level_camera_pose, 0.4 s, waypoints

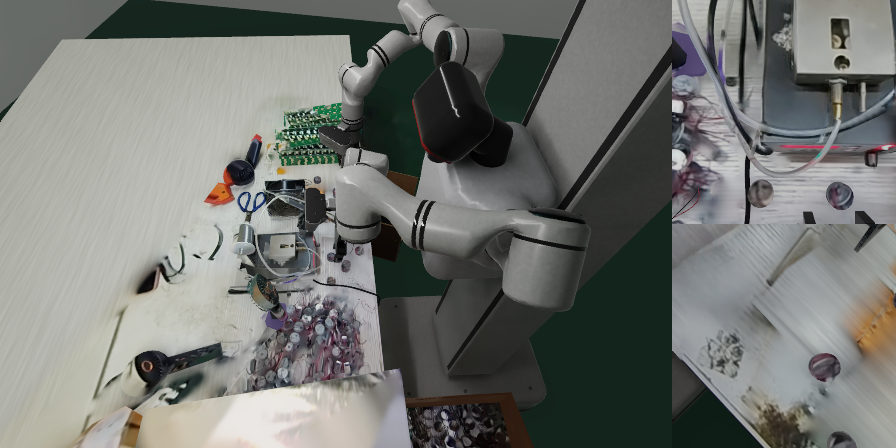R 42 881 878, -1 100 0, -76 0 65, 36. L 4 868 573, -14 99 2, -4 -2 100, 36. Camera 924, 0 79 61, 100 0 0
R511720470499600500424500565036 L501717393486599502496498600036

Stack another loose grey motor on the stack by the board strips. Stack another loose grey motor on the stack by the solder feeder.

R513721473499600500425500566037 L500717394484599503514499599037
